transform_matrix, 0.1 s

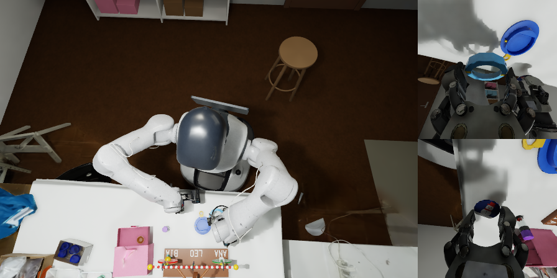R 303 -99 52, 1 0 -100, 91 41 1, 55. L 315 115 87, -17 -14 -97, 59 -81 1, 86. Camera 328 77 1340, -31 -8 -95, -25 97 0
right matrix: -0.406 0.914 0.006 0.303 0.914 0.406 0.001 -0.099 -0.001 0.006 -1.000 0.052; gripper: 0.055
left matrix: 0.791 0.586 -0.174 0.315 0.569 -0.810 -0.142 0.115 -0.225 0.013 -0.974 0.087; gripper: 0.086

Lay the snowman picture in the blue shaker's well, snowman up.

right matrix: -0.483 0.876 0.006 0.306 0.876 0.483 0.010 -0.091 0.006 0.010 -1.000 0.053; gripper: 0.014
left matrix: 0.791 0.587 -0.175 0.314 0.569 -0.810 -0.145 0.144 -0.227 0.015 -0.974 0.098; gripper: 0.047
